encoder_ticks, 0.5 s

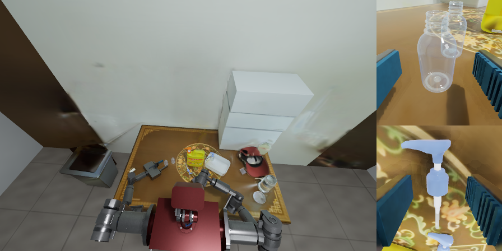R joints 143 -102 23 71 39 -94 34, 377 -64 33, 15 10 -98, -58 81 -1, 45. L joints -93 -91 80 -81 -75 55 87, 516 243 39, 68 -69 -25, -71 -71 0, 63. Camera -114 -7 1245, 68 4 -73, 8 -100 1
3677,884,2311,2854,2487,975,2434,45,988,1011,2958,1126,1191,2672,3041,63

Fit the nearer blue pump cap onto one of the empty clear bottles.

3691,893,2278,2845,2517,998,2451,44,973,1009,2959,1157,1181,2668,3060,62
